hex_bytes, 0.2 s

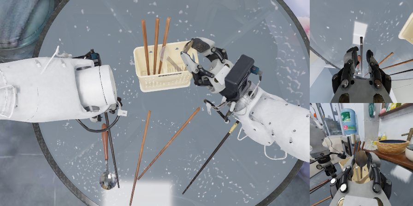R 76 738 293, -74 -32 59, 61 6 79, 37. L -128 907 192, 0 100 5, 98 -1 21, 23. Camera 943, 0 97 22, 100 0 0

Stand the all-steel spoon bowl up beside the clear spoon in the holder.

7EE8037FC8008008009678047F287A7FD7FB837CC5
